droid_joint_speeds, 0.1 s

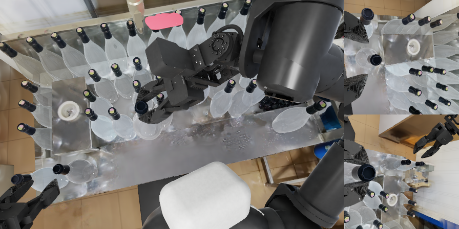R joints 47 -148 -103 -97 -101 64 38, 324 95 462, -4 71 -70, 100 9 3, 29. L joints -75 142 -27 -129 147 81 8, 208 393 338, 56 -8 -83, -12 -99 1, 60. Camera 157 47 944, 29 -5 -96, -16 -99 0

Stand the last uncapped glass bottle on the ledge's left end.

[0.48, -0.42, 0.08, -0.23, -0.22, -0.32, -0.95, 1.00, 0.00, 0.00, 0.00, 0.00, 0.00, 0.00, 0.00, 0.36]
